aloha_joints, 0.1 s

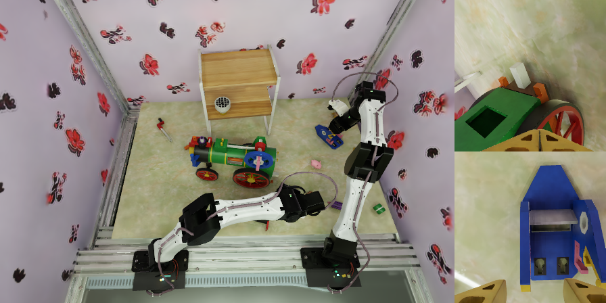R joints -16 141 143 -81 -11 -47, 502 -419 113, 23 14 -96, 53 -85 1, 35. L joints -79 126 108 -57 -39 48, 211 -140 118, 66 -6 -75, -65 46 -61, 0. Camera -129 44 961, 53 1 -85, -1 -100 -2
[-1.370, 2.194, 1.892, -0.990, -0.685, 0.830, 0.00, -0.280, 2.465, 2.497, -1.406, -0.199, -0.827, 0.37]

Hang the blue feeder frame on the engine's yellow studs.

[-1.370, 2.194, 1.892, -0.990, -0.685, 0.830, 0.00, -0.267, 2.471, 2.458, -1.384, -0.194, -0.823, 0.38]
